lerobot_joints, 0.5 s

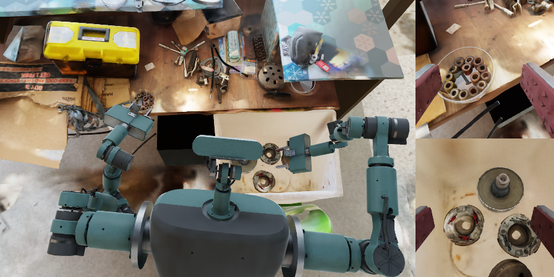R joints 48 87 75 74 -107 -56 21, 373 -262 -106, -1 62 -78, 100 1 -1, 70. L joints -140 -94 135 -152 29 104 -2, 451 315 123, 82 -16 -55, -29 -94 -16, 56. Camera -9 30 1100, 35 2 -94, 9 -100 1
{"right_j1.pos": 48.1, "right_j2.pos": 86.8, "right_j3.pos": 75.0, "right_j4.pos": 74.4, "right_j5.pos": -106.7, "right_j6.pos": -56.5, "right_j7.pos": 20.7, "right_grip.pos": 81, "left_j1.pos": -140.2, "left_j2.pos": -94.4, "left_j3.pos": 135.0, "left_j4.pos": -151.6, "left_j5.pos": 28.8, "left_j6.pos": 104.5, "left_j7.pos": -1.5, "left_grip.pos": 65}

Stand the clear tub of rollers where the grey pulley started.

{"right_j1.pos": 66.8, "right_j2.pos": 88.7, "right_j3.pos": 70.7, "right_j4.pos": 82.2, "right_j5.pos": -114.0, "right_j6.pos": -63.9, "right_j7.pos": 29.3, "right_grip.pos": 100, "left_j1.pos": -140.2, "left_j2.pos": -94.4, "left_j3.pos": 135.0, "left_j4.pos": -151.6, "left_j5.pos": 28.8, "left_j6.pos": 104.5, "left_j7.pos": -1.5, "left_grip.pos": 65}
